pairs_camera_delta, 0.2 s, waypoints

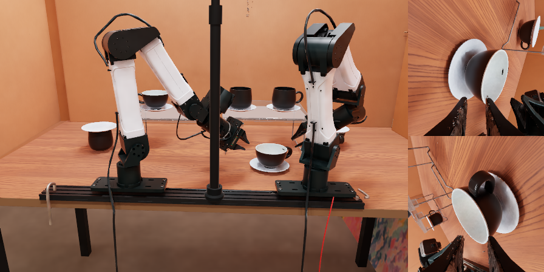R 298 17 1046, -61 44 66, 33 90 -29, 22. L 128 27 1052, 68 42 60, 52 -85 1, 21. Camera 443, 0 -95 -31

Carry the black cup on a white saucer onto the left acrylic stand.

R: position x=+11 y=+25 z=-5 rotation rx=+8.3 ry=-4.7 rz=-5.8 grip=+1 | L: position x=+0 y=+36 z=+1 rotation rx=-1.2 ry=-2.1 rz=+1.4 grip=+1
